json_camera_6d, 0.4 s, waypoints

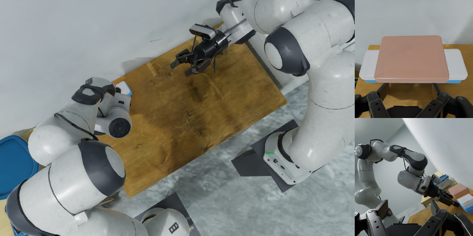R 2 -177 945, -76 60 -25, -58 -44 69, 87. L -285 -54 1126, -28 -25 93, 86 -50 12, 88. Camera 1103, 0 -23 -97
{"right": {"position": [0.002, -0.177, 0.945], "rotation": [-0.296, -0.669, -0.682, -0.577, -0.444, 0.686], "gripper": 0.087}, "left": {"position": [-0.285, -0.054, 1.126], "rotation": [-0.430, -0.829, -0.358, 0.858, -0.499, 0.123], "gripper": 0.088}}

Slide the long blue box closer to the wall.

{"right": {"position": [0.002, -0.177, 0.945], "rotation": [-0.297, -0.668, -0.682, -0.578, -0.443, 0.685], "gripper": 0.088}, "left": {"position": [-0.299, -0.081, 1.142], "rotation": [-0.443, -0.827, -0.346, 0.854, -0.506, 0.118], "gripper": 0.088}}
